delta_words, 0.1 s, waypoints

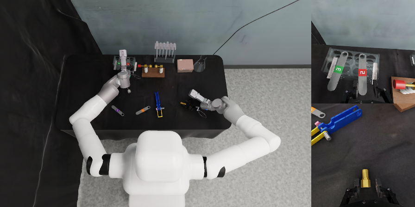R 232 1204 421, -63 71 33, 47 1 88, 33. L -178 1126 663, -3 66 75, 99 -5 9, 33. Camera 1245, 1 94 33, 100 -1 0

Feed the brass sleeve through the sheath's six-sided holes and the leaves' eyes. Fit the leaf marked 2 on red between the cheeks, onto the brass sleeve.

R right 0 ccw 1 open 1 L left 3 down 6 away 4 tipaway 0 open 2
